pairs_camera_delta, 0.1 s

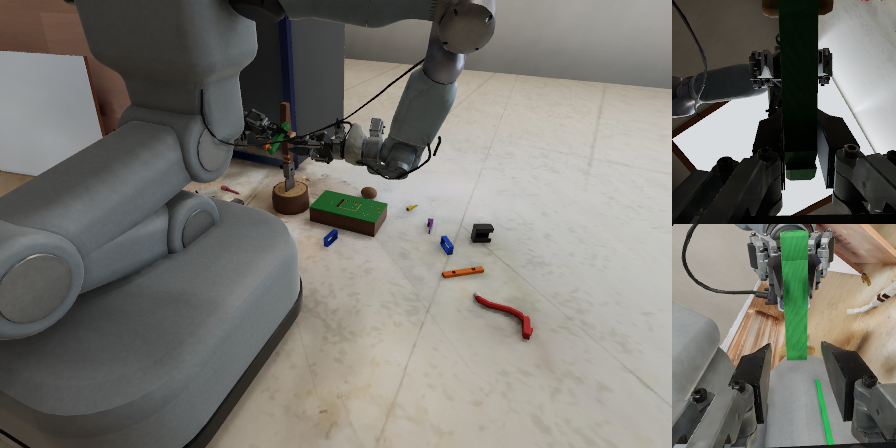R -123 -207 1046, -95 -12 28, 19 46 87, 35. L -137 -242 1070, 86 35 -38, 20 46 86, 17. Camera 755, 0 -83 -56

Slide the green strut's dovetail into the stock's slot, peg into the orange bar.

R: position x=+6 y=+3 z=-2 rotation rx=-0.3 ry=+0.3 rz=-0.1 grip=+1 | L: position x=+0 y=+0 z=+0 rotation rx=+0.1 ry=+0.0 rz=+0.1 grip=-17
